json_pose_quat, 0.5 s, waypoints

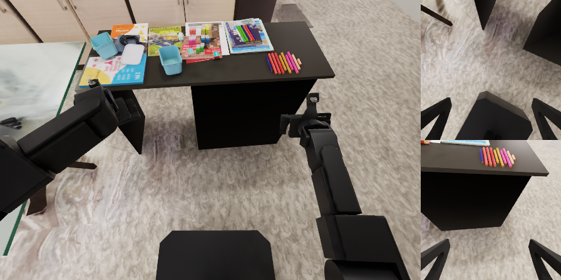R 606 -278 97, 84 -10 -54, -5 -99 12, 99. L 564 319 125, 30 16 -94, 47 -88 0, 99. Base. Camera 219 26 615, 50 0 -87, 0 -100 0
{"right": {"position": [0.606, -0.278, 0.097], "rotation": [0.065, 0.877, 0.009, 0.477], "gripper": 0.099}, "left": {"position": [0.564, 0.319, 0.125], "rotation": [0.042, -0.955, -0.241, -0.169], "gripper": 0.099}, "base": [0.000, 0.000, 0.000]}

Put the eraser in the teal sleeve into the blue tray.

{"left": {"position": [0.563, 0.319, 0.125]}, "base": [0.024, 0.002, -0.023]}
